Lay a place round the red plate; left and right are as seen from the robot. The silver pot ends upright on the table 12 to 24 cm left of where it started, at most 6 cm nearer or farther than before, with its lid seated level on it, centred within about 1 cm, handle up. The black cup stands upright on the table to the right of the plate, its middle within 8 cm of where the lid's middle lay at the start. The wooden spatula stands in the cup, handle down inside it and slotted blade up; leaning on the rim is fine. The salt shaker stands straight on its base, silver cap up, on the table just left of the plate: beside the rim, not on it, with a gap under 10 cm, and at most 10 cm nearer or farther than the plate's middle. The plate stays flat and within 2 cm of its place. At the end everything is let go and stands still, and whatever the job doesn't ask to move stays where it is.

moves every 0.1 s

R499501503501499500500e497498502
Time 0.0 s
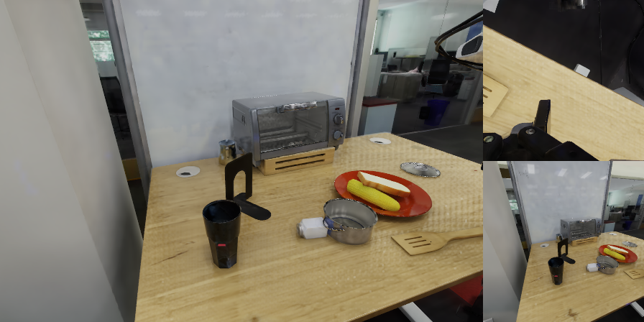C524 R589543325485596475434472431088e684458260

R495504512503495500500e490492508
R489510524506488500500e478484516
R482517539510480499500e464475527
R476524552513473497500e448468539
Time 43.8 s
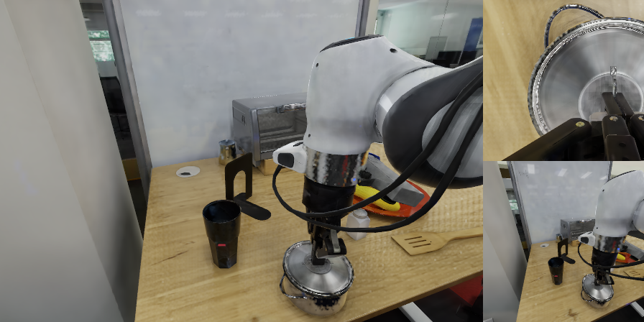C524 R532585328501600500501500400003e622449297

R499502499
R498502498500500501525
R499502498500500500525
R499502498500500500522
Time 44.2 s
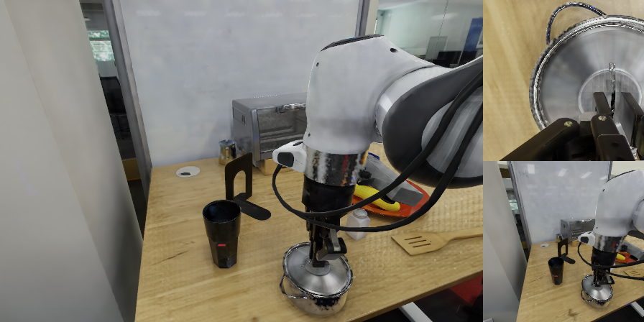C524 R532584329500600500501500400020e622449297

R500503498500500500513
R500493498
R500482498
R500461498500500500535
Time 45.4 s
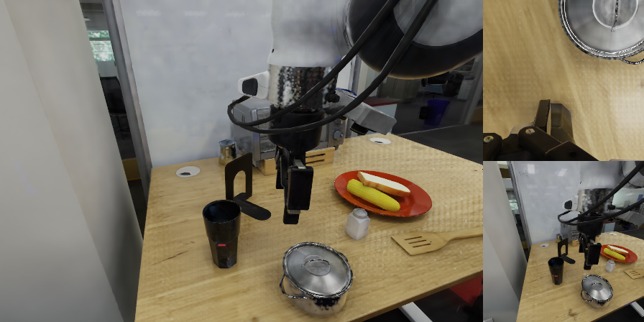C524 R516559333497600504499504400088e624449296

R458502506501506496500
R452498507502506496500
R461498504502505496500
R462498504502506497500
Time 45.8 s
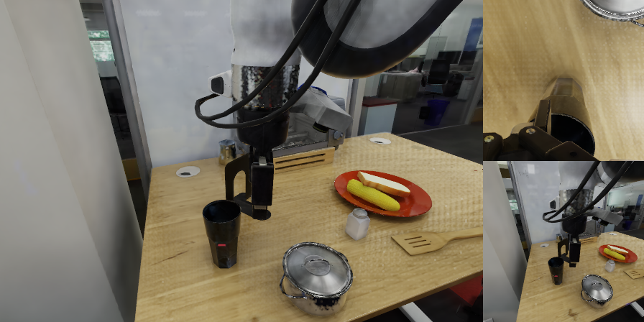C524 R505558335498600506496506400088e615452298

R464499503502506497500
R466499503501506497500
R469499503501505497500
R473500502501505497500
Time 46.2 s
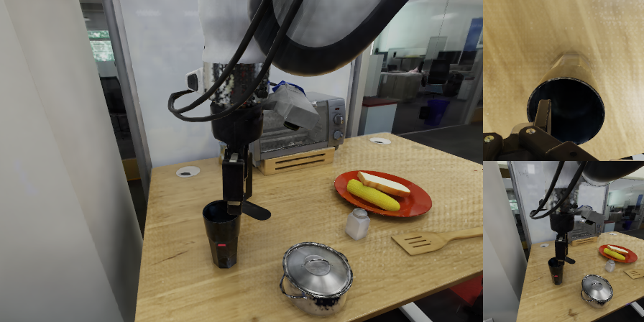C524 R496557337498600508493508401088e608456300

R481501501501504497500
R484501499501504496500
R486501499501504497500
R487501498501504497500
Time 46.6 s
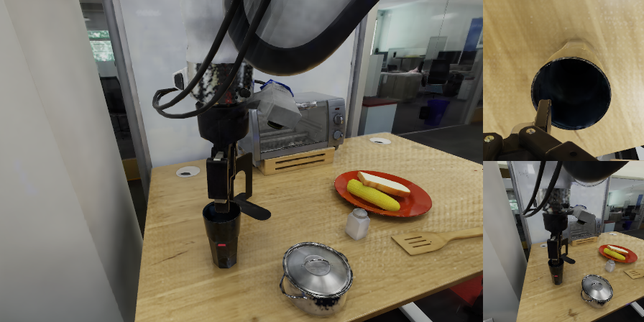C524 R492557338498600509492509401088e604459301

R487501498501504497500
R488501498501503497500
R488501498501503497500
R490501498500503497500
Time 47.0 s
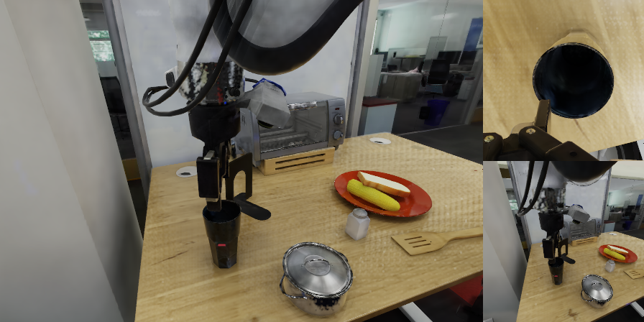C524 R489556339499600510492509401088e602460301

R493502498500503497500
R495502497500503497500
R497502496500503497500
R498502496500503497500
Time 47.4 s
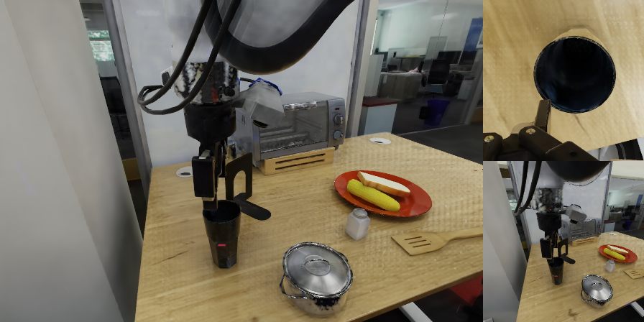C524 R488556339499600509491509401088e601461302

R499502496500503497500
R499502496500503497500
R498502496500503498500
R498502498
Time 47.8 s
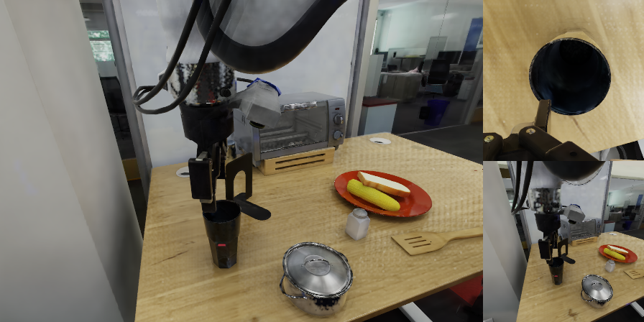C524 R487556338501600509489509401088e600462302

hold
hold
R501499502
R502499501
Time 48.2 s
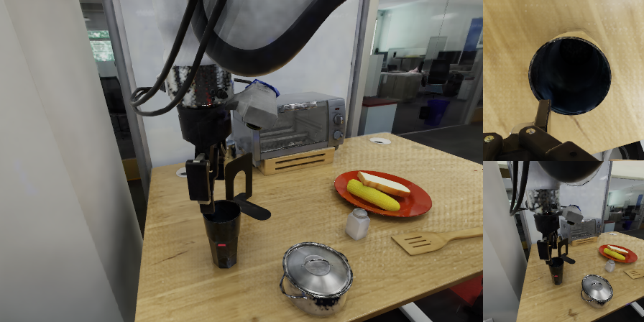C524 R487557338502600509488510401088e599463302

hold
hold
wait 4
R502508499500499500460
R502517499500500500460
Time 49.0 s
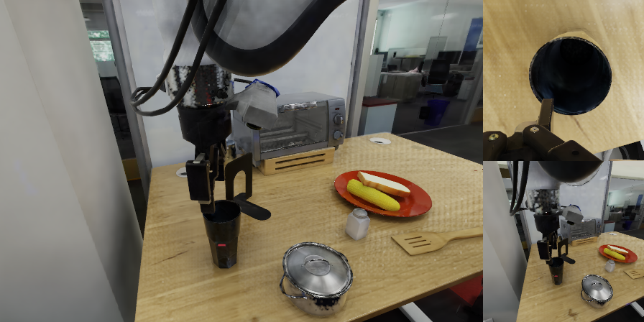C524 R487557338502600509488510401080e599463302

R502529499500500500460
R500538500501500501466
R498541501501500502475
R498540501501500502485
